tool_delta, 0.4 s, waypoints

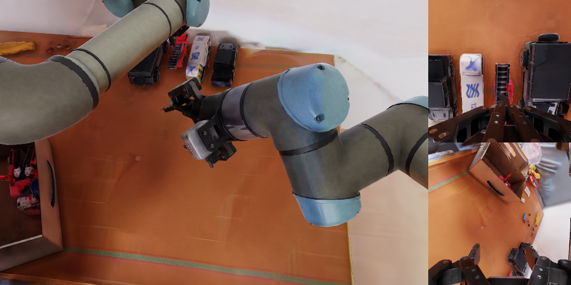R -90 540 372, -62 69 38, -44 -70 56, 70. L -161 743 813, 2 99 10, -99 0 17, 0. Camera 856, -5 85 53, 100 5 0

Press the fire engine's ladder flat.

R500500500500500500500 L499500506500499500499
